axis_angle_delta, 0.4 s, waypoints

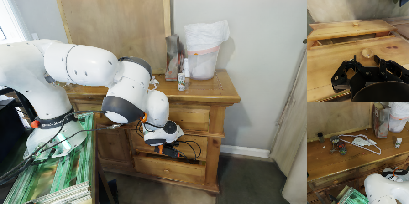R 489 140 -379, 15 54 -83, -80 55 22, 70. Camera 218 -586 349, 24 86 -46, 94 -32 -10

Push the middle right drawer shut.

position: -0.6 0.4 -0.4; rotation: -0.23 0.90 0.37 0.7; gripper: 7.0
